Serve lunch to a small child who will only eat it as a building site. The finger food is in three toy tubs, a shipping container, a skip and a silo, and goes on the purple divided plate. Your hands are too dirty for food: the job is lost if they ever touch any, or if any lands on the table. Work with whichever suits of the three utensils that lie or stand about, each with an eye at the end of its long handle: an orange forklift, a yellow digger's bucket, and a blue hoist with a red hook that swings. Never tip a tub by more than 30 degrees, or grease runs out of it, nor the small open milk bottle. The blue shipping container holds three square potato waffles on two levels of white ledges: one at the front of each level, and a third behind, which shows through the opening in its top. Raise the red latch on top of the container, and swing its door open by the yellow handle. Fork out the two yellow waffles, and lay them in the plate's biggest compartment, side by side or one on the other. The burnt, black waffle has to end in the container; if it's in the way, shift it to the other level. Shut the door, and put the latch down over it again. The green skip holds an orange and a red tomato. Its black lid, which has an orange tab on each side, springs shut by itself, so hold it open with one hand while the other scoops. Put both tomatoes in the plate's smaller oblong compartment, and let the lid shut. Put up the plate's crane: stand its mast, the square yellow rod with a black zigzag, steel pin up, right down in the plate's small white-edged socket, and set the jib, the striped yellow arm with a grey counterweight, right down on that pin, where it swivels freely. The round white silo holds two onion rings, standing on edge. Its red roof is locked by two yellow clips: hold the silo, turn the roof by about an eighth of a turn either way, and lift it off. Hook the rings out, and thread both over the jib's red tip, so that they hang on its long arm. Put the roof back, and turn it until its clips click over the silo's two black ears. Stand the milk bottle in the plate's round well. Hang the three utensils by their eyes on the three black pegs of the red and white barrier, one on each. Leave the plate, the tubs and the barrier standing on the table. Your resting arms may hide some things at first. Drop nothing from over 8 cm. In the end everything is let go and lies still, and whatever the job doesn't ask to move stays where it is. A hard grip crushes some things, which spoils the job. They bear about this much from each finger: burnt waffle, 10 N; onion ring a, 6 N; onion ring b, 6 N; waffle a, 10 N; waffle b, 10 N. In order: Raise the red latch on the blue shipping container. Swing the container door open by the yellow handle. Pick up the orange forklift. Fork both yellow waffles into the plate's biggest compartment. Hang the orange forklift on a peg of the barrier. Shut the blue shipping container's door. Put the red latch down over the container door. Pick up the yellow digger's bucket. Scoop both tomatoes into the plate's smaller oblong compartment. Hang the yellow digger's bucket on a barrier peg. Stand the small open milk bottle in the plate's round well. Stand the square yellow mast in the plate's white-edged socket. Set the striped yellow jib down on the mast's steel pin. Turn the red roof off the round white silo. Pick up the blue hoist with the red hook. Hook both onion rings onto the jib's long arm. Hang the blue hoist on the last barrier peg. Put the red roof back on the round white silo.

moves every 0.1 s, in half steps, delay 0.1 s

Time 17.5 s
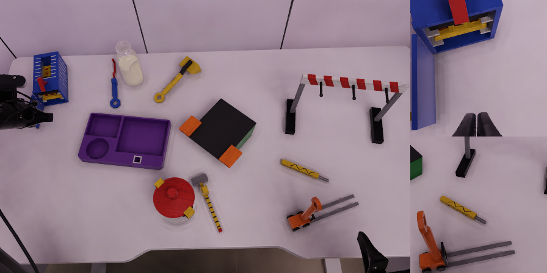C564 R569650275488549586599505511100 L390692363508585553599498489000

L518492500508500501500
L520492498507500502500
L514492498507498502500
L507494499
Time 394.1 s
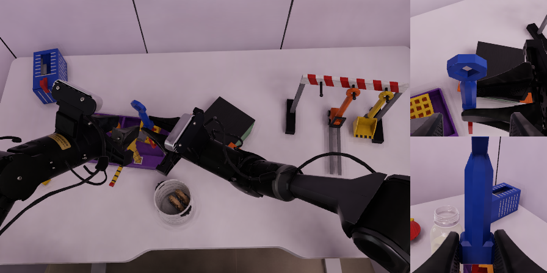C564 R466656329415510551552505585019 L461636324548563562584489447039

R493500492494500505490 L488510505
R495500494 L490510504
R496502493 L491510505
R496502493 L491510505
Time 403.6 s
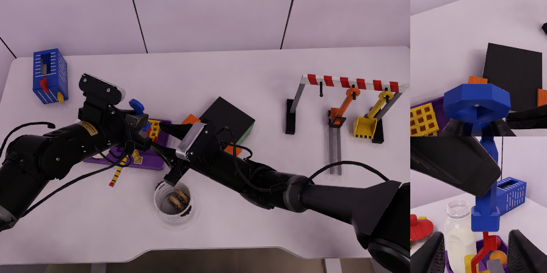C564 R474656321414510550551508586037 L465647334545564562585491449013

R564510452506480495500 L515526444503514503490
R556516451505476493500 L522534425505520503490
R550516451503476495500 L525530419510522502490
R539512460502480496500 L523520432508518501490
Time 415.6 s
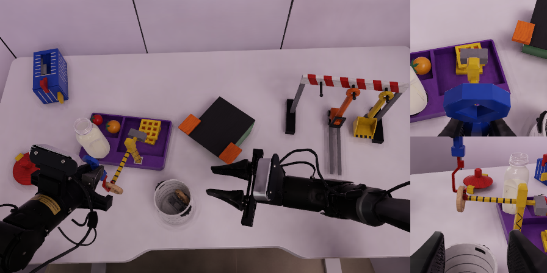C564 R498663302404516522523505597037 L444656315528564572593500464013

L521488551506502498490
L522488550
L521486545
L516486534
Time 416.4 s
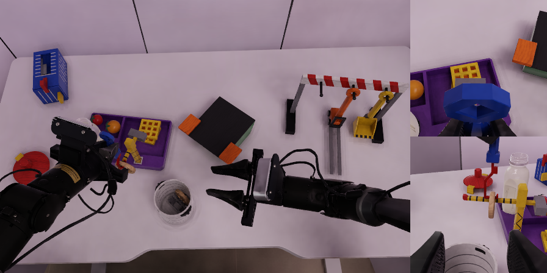C564 R498663302404516522523505597037 L449657325529564571593500463013

L510488518504502499490
L514490517
L516490518504504499490
L514490517
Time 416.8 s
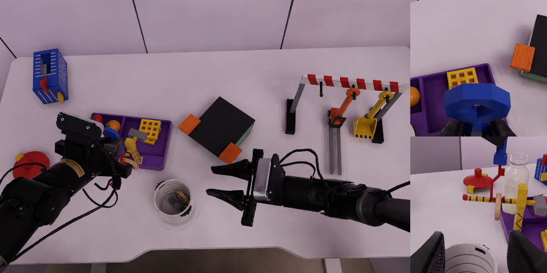C564 R498663302404516522523505597037 L451658327530564571592500462013

L508490512
L507488508
L504488505
L504488505
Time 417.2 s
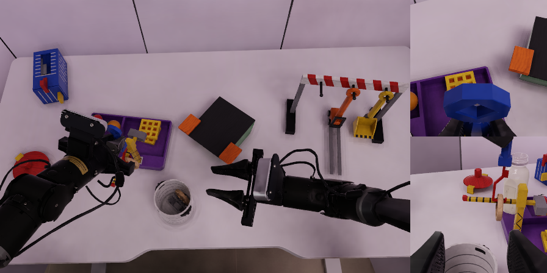C564 R498663302404516522523505597037 L452658328530563571592500461013

L504488505
L502488506
L502488506
L502488506
L502488506
L502488506
L501488504
L501488504
L501488504
L501486504
L501488504
L501488504
L501486504
L501488504
L501488504
L502486506
L501488504
L501488504
L501488504
L501488504
L501488504
L504488505503496497490
L505486503503492497490
L507486505503488497490
L504486505503488497490
L501494504502490499490
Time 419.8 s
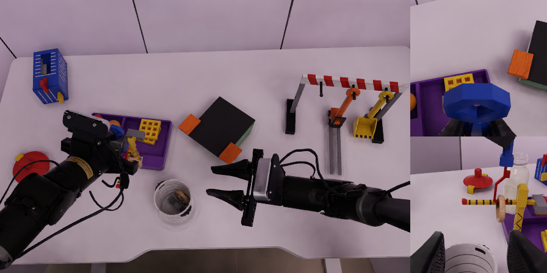C564 R498663302404516522523505597037 L453657328528562573594500465013

L498504504500494500490
L497508503
L497514500
L499516498
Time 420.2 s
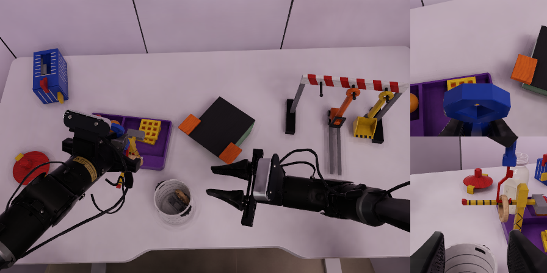C564 R498663302404516522523505597037 L453658329526562574595500468013

L500516500
L500516500
L500516500
L499516498
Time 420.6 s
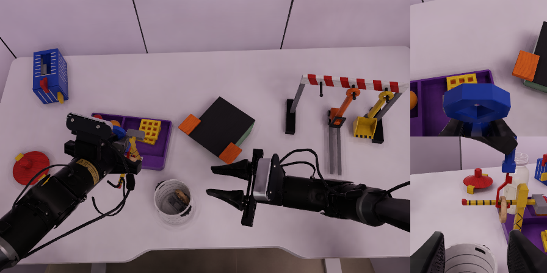C564 R498663302404516522523505597037 L453660329526562574595500468013

L497516500
L496516501
L494514502
L491514502
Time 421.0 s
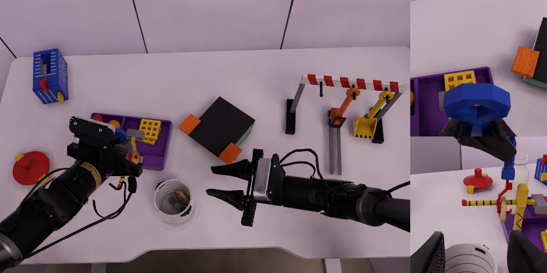C564 R498663302404516522523505597037 L454663329527562574594500466013

L487514503
L484512503
L489508502
L493504501
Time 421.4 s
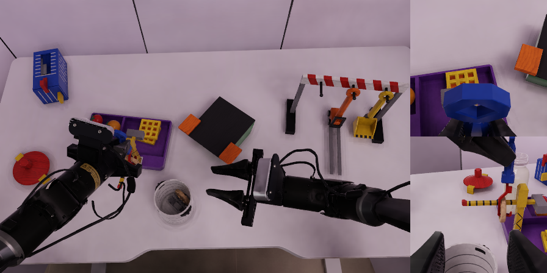C564 R498663302404516522523505597037 L452664329527562574594500466013

L492502494
L489502488
L489502488
L488496486
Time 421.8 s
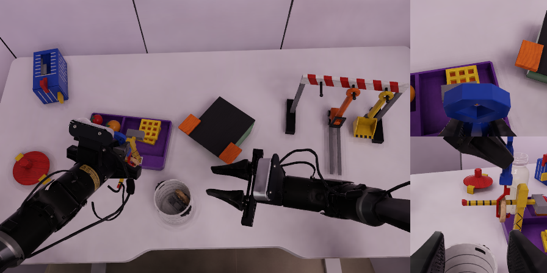C564 R498663302404516522523505597037 L452665328527562573594500466013

L488494484
L488496486
L487498485
L484498482
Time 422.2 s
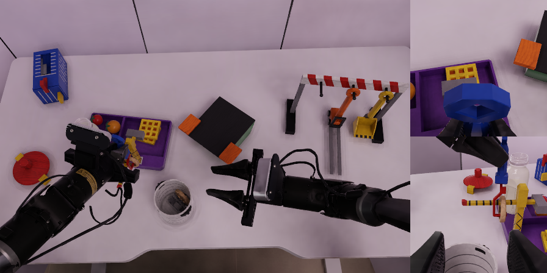C564 R498663302404516522523505597037 L451665327527562574594499466013

L486498483
L487500482
L489500481
L490500482
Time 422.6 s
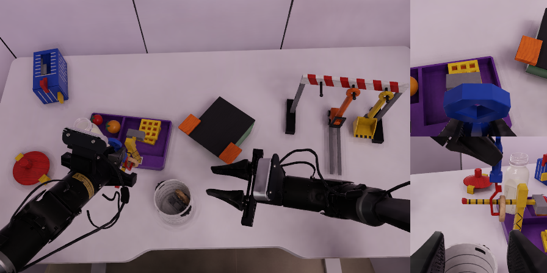C564 R498663302404516522523505597037 L450665324527561574594499467013

L491500487
L492500491
L493500495
L493500495
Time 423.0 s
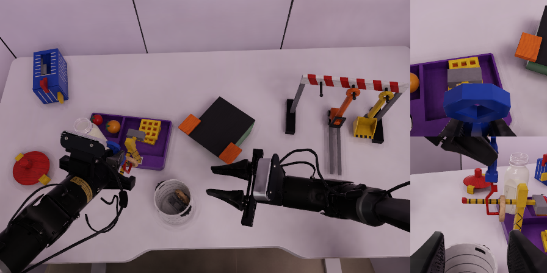C564 R498663302404516522523505597037 L450665323527561574594499467013

L493500495
L493498495
L493500495
L493498495
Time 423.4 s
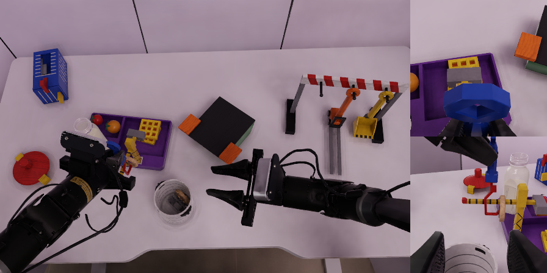C564 R498663302404516522523505597037 L450665323527562574594499467013

L493498495
L493500495
L493498495
L493498495
L493498495
L493498495
L493498495
L493500495
L495500497
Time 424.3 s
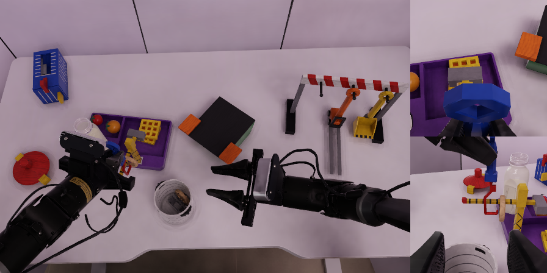C564 R498663302404516522523505597037 L449664323526562574594500467013

hold
hold
L505496488
L513492478
L510476478
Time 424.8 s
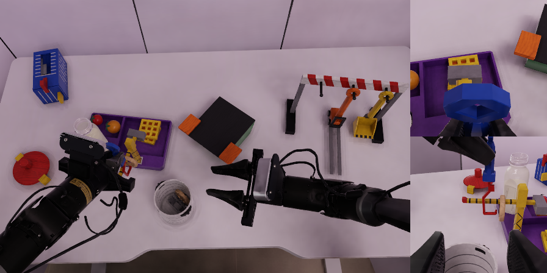C564 R498663302404516522523505597037 L451664321526562574594499467013

L504460483
L501440489
L502424490500500500490
L525450483500514500490
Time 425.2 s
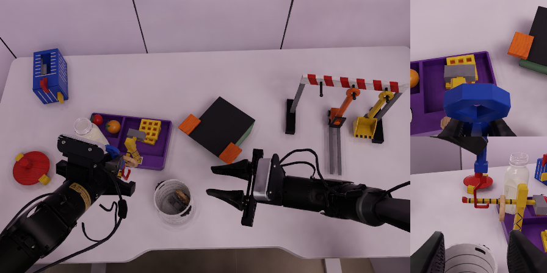C564 R498663302404516522523505597037 L451655318526562574594500467013

L549480473500528500490
L569506469500538500490
L574514469502540499490
L557512480503530497490
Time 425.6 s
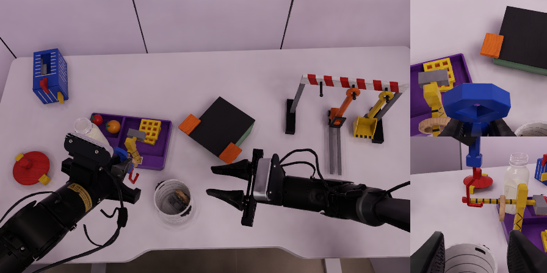C564 R498663302404516522523505597037 L460655314538563568587500452013

L551514482502526499490
L549514483502526499490
L548514482502526499490
L541512486502520499490
